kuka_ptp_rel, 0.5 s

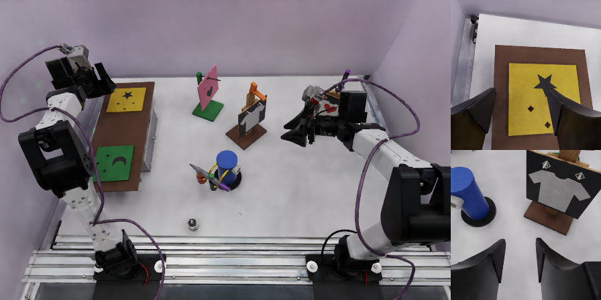R joints 0 88 56 -7 -65 -36, 359 -158 173, 32 91 -27, 94 -34 -1, 38. L joints 21 118 97 -7 22 -1, 566 457 175, 90 -5 -44, 3 -98 19, 64. Camera -133 7 827, 54 2 -84, 1 -100 -3

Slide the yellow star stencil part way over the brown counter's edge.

R: GRIP(37.7)
L: PTP_REL {A1 -0.11, A2 1.33, A3 -3.27, A4 4.64, A5 -0.03, A6 0.02}
